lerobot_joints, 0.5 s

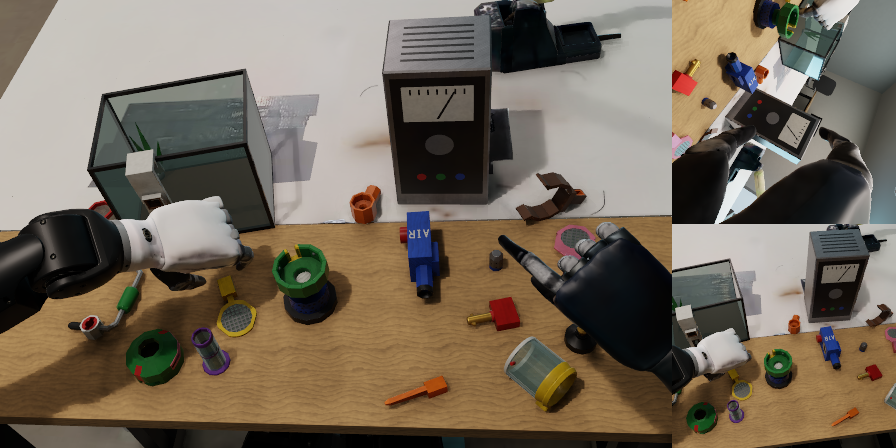R joints -20 -61 42 -7 -56 -4 -52, 395 -209 187, 59 73 -36, -6 48 88, 58, tips -18 66 182, -20 143 190, -26 87 129, -44 91 126, -64 96 121. L joints -42 41 -46 -9 57 -10 -36, 451 143 45, 16 10 -98, 53 -85 0, 38, tips 10 91 158, 9 158 163, 19 114 109, 37 109 105, 54 114 103. Camera 12 -189 710, 60 23 -76, 19 -97 -14
{"right_j1.pos": -20.4, "right_j2.pos": -60.9, "right_j3.pos": 42.4, "right_j4.pos": -6.9, "right_j5.pos": -56.1, "right_j6.pos": -4.4, "right_j7.pos": -51.5, "right_grip.pos": 69, "right_thumb_x.pos": -18.3, "right_thumb_y.pos": 65.6, "right_thumb_z.pos": 181.9, "right_index_x.pos": -19.5, "right_index_y.pos": 143.2, "right_index_z.pos": 189.9, "right_middle_x.pos": -26.3, "right_middle_y.pos": 87.1, "right_middle_z.pos": 128.5, "right_ring_x.pos": -43.8, "right_ring_y.pos": 90.8, "right_ring_z.pos": 126.4, "right_little_x.pos": -64.5, "right_little_y.pos": 96.0, "right_little_z.pos": 121.0, "left_j1.pos": -41.9, "left_j2.pos": 40.7, "left_j3.pos": -45.9, "left_j4.pos": -8.8, "left_j5.pos": 56.6, "left_j6.pos": -10.3, "left_j7.pos": -36.4, "left_grip.pos": 48, "left_thumb_x.pos": 9.6, "left_thumb_y.pos": 91.4, "left_thumb_z.pos": 158.4, "left_index_x.pos": 9.2, "left_index_y.pos": 158.4, "left_index_z.pos": 163.2, "left_middle_x.pos": 19.4, "left_middle_y.pos": 114.2, "left_middle_z.pos": 109.3, "left_ring_x.pos": 36.5, "left_ring_y.pos": 109.4, "left_ring_z.pos": 105.3, "left_little_x.pos": 54.0, "left_little_y.pos": 113.6, "left_little_z.pos": 103.0}

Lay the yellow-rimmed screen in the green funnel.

{"right_j1.pos": -20.4, "right_j2.pos": -60.9, "right_j3.pos": 42.4, "right_j4.pos": -6.9, "right_j5.pos": -56.1, "right_j6.pos": -4.4, "right_j7.pos": -51.5, "right_grip.pos": 74, "right_thumb_x.pos": -18.3, "right_thumb_y.pos": 65.8, "right_thumb_z.pos": 181.8, "right_index_x.pos": -19.6, "right_index_y.pos": 142.4, "right_index_z.pos": 190.0, "right_middle_x.pos": -26.3, "right_middle_y.pos": 87.1, "right_middle_z.pos": 128.5, "right_ring_x.pos": -43.8, "right_ring_y.pos": 90.8, "right_ring_z.pos": 126.4, "right_little_x.pos": -64.5, "right_little_y.pos": 96.0, "right_little_z.pos": 121.0, "left_j1.pos": -43.0, "left_j2.pos": 41.8, "left_j3.pos": -48.9, "left_j4.pos": -7.7, "left_j5.pos": 55.9, "left_j6.pos": -9.4, "left_j7.pos": -33.9, "left_grip.pos": 44, "left_thumb_x.pos": 9.6, "left_thumb_y.pos": 91.3, "left_thumb_z.pos": 158.4, "left_index_x.pos": 9.2, "left_index_y.pos": 158.6, "left_index_z.pos": 163.3, "left_middle_x.pos": 19.4, "left_middle_y.pos": 114.2, "left_middle_z.pos": 109.3, "left_ring_x.pos": 36.5, "left_ring_y.pos": 109.4, "left_ring_z.pos": 105.2, "left_little_x.pos": 54.0, "left_little_y.pos": 113.6, "left_little_z.pos": 103.0}
